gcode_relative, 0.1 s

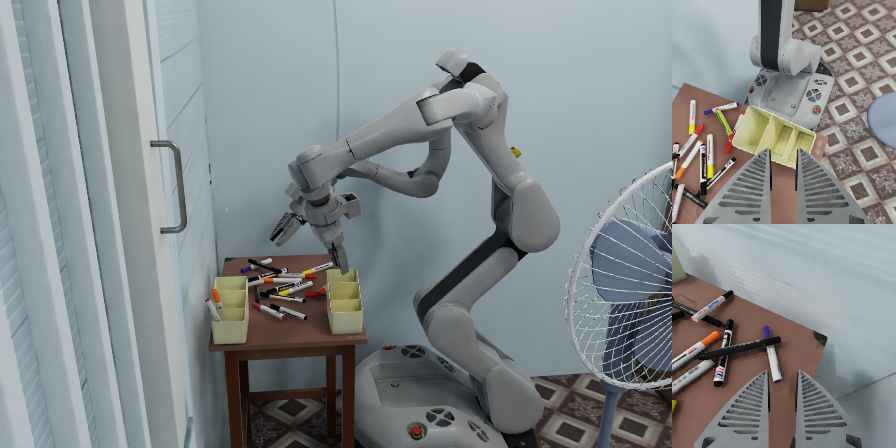R 553 -228 81, 65 20 -73, 43 -89 14, 36. L 385 281 200, -26 -35 -90, -37 90 -24, 33. Camera 559 1782 870, -10 -93 -34, -99 11 0

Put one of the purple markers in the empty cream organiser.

T1 G91 G1 X0.1 Y0.8 Z-0.9 A0.5 B0.3 C0.3 S37.0
T2 G91 G1 X0.5 Y2.5 Z0.8 A-0.1 B-0.1 C0.5 S33.8
